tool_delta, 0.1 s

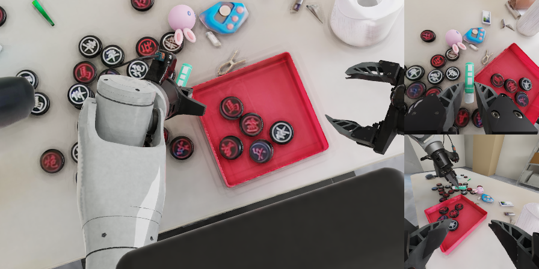R 233 948 213, -81 47 34, 38 0 92, 78. L -43 999 239, 26 89 37, 93 -14 -33, 18. Camera 1075, 0 99 16, 100 0 0

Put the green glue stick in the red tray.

R500500500500500500501 L496501499500499500489
